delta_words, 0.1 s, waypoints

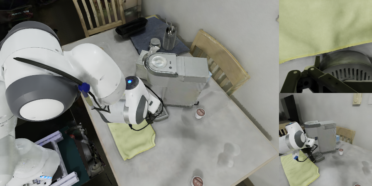R 54 876 399, 26 96 6, -20 -1 98, 89. Camera 888, 0 86 52, 100 0 0

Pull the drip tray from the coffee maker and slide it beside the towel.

R right 14 up 7 near 19 tipnear 1 ccw 2 tipleft 2
